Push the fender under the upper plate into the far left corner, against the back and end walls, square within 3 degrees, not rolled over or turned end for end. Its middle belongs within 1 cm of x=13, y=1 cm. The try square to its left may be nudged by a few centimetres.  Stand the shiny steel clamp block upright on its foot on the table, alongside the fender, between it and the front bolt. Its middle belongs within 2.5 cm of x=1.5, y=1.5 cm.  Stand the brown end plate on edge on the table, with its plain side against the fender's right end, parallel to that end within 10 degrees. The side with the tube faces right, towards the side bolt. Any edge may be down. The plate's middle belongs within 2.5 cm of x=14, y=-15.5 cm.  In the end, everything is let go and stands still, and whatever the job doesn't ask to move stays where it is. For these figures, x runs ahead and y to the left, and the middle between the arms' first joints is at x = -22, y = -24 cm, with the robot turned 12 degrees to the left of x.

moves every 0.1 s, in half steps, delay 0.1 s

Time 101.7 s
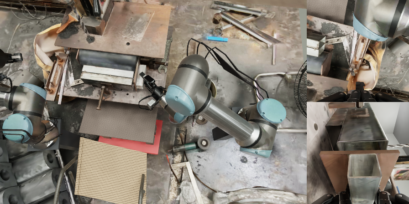C572 R481738365433504575501400506041 L362672350496588547401501490000

R506496575
R508494577
R507494569
R507494563
R506494553
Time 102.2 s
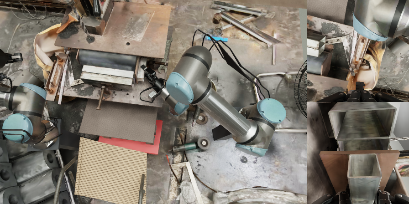C572 R482738376433504575501400506041 L362672350496588547401501490000

R505494544
R504494530
R500494520
R499494510
R498494504
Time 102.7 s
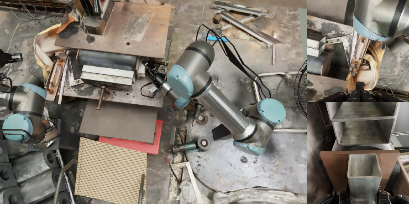C572 R483738382433504575501400506041 L362672350496588547401501490000

R498494502
R500494502
R500494502
R500494502
R500496502
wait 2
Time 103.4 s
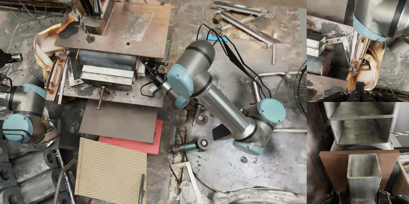C572 R482738382433504574501400506041 L362672350496588547401501490000

hold
hold
R500500500500500500514
R500500500500500500506
R500500500500500500506
R500500500500500500506
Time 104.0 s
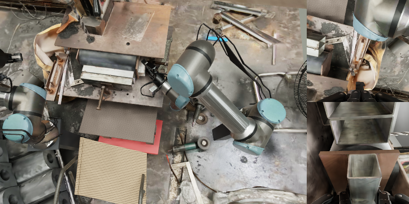C572 R483738382433504574501400506042 L362672350496588547401501490000

hold
hold
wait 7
R498502502496500498500
R496504506494500496500
R493506510492500493512
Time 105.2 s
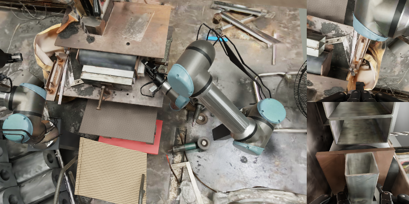C572 R482738382433504574501400506047 L362672350496588547401501490000

R493506512493500491512
R493506514491500491524
R493506514491500491524
R495508512491500491531
R495508512491500491529
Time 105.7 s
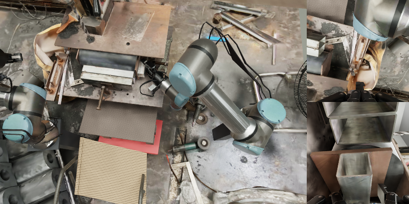C572 R481738384433510574497401510069 L362672350496588547401501490000

R489508509492500493519
R483508509494500494517
R479506506496500496505
R475504506
R482504505
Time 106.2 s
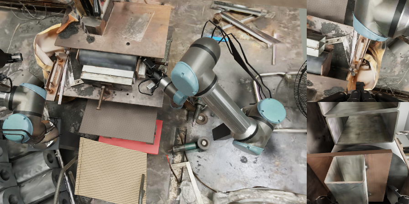C572 R479739385433514573494401513088 L362672350496588547401501490000

R488504503
R502504494
R515504483
R532504470
R543504461
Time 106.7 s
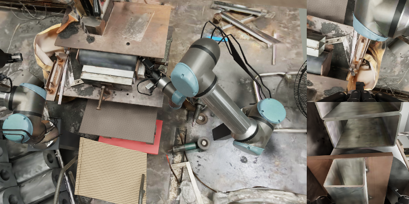C572 R479739384433514573494401513088 L362672350496588547401501490000

R560500444
R574498429
R583472410494502496500
R590446396489502491500
R591408386483500485500
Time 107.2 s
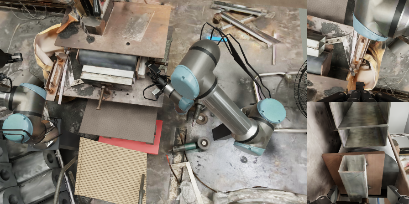C572 R488738375434515573494401514088 L362672350496588547401501490000

R591380383478500478500
R587366384474500476500
R583362386472500474500
R571384405476500478500
R558410424481500483500
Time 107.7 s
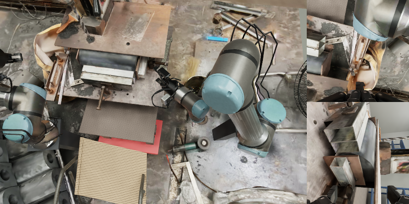C572 R500720358436529571484404525088 L362672350496588547401501490000

R542444449487500487500
R526470470493500491500
R515486485496500494500
R509496493
R504500496
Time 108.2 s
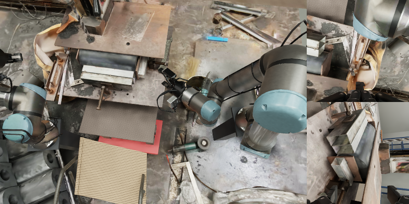C572 R506710350437537569479407531088 L362672350496588547401501490000

R502504498
R502504500
R500504500
hold
hold
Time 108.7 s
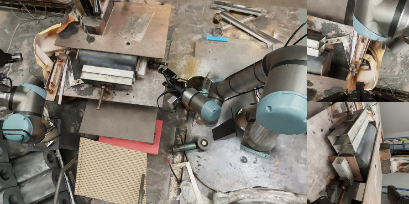C572 R506710350438538569478408531088 L362672350496588547401501490000

hold
hold
R495516510500500502460
R493530517500500502460
R481570543500500502460
R473608564
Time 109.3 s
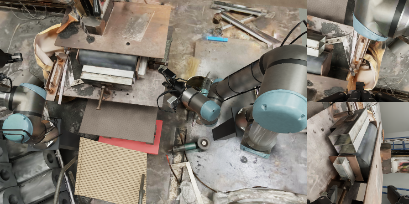C572 R505713351438538569478408531075 L362672350496588547401501490000

R463642585500500500460
R461666597500500500460
R459654595500500500460
R459638587500500500460
R456606575500500500463
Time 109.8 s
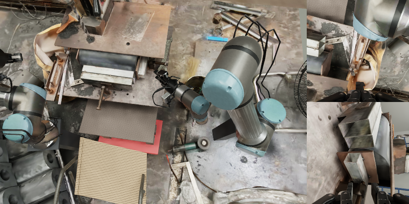C572 R499734364438538569478408531023 L362672350496588547401501490000

R453580567500500500477
R452558557500500500491
R452544551500500500493
R465530535
R476518524
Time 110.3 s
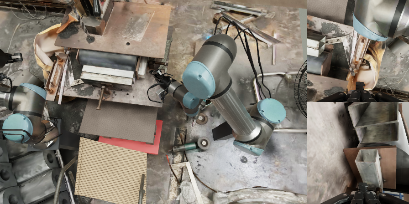C572 R493744373438538569478408531000 L362672350496588547401501490000

R487510513
R493506508
R498504504
hold
hold
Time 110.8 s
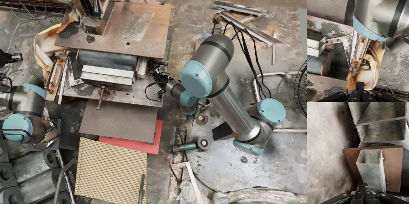C572 R491746375438538569478408531000 L362672350496588547401501490000

R498500502
R494500502
R492498501
R488498501
R488498499
R488498499
R490498499
R490498499
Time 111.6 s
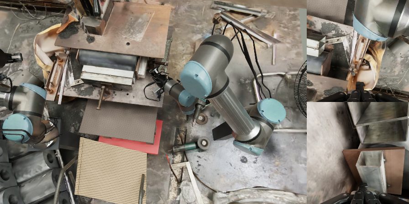C572 R489746375438538569478408531000 L362672350496588547401501490000

R490498499
R492498499
R492498499
R492498499
R490498499
